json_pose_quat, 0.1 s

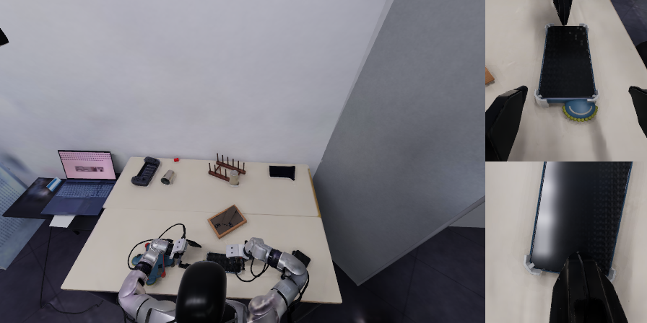R 249 -73 44, -4 42 -91, 100 7 -1, 0. L 256 106 83, -10 -91 -41, -99 11 0, 82. Camera -101 -68 1036, 70 -3 -71, -2 -100 2
{"right": {"position": [0.249, -0.073, 0.044], "rotation": [0.159, -0.665, -0.715, -0.144], "gripper": 0.000}, "left": {"position": [0.256, 0.106, 0.083], "rotation": [0.403, 0.561, -0.625, 0.363], "gripper": 0.082}}

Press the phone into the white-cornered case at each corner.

{"right": {"position": [0.265, -0.079, 0.039], "rotation": [0.164, -0.666, -0.714, -0.143]}, "left": {"rotation": [0.404, 0.561, -0.625, 0.363], "gripper": 0.083}}
